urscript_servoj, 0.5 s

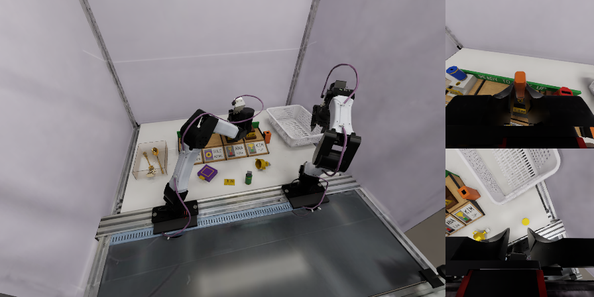R joints -34 56 67 -67 -3 -5, 179 -416 228, 50 -26 -82, -46 -89 0, 44. L joints -56 120 81 31 -67 -9, 422 -36 185, 98 20 -6, 20 -98 1, 20. Camera -432 176 756, 72 -14 -68, -19 -98 0
servoj([-0.5849, 0.9818, 1.1762, -1.1661, -0.0582, -0.0822]) # right
rq_move(130) # right
servoj([-0.9739, 2.1006, 1.4189, 0.5326, -1.1672, -0.1564]) # left
rq_move(198) # left

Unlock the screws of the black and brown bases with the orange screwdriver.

rq_move(129) # right
servoj([-0.9780, 2.1040, 1.4332, 0.5172, -1.2072, -0.1555]) # left
rq_move(255) # left
